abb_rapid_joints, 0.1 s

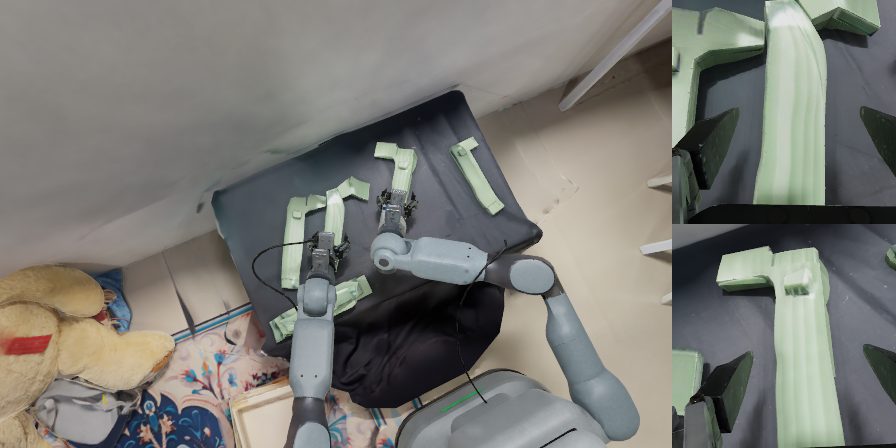R joints 30 87 -80 56 145 5 83, 730 -111 83, 54 -52 -66, -60 -79 13, 80. L joints -43 -49 93 -77 -109 28 4, 710 139 89, 55 -42 -72, -53 -84 9, 83. Camera 491 239 1496, 17 -9 -98, -46 -89 0
T_ROB_R: MoveAbsJ [30.5,87.2,-79.9,55.8,144.9,4.9,82.9], vmax, fine, tool0;
T_ROB_R: g_MoveTo 79.5;
T_ROB_L: MoveAbsJ [-43.3,-49.2,93.0,-77.3,-109.3,28.0,3.7], vmax, fine, tool0;
T_ROB_L: g_MoveTo 83.1;

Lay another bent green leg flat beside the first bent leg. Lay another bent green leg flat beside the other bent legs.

T_ROB_R: MoveAbsJ [28.8,87.3,-80.6,52.9,144.3,3.9,80.4], vmax, fine, tool0;
T_ROB_R: g_MoveTo 80.1;
T_ROB_L: MoveAbsJ [-41.0,-52.0,93.0,-73.9,-109.3,26.6,4.4], vmax, fine, tool0;
T_ROB_L: g_MoveTo 84.2;
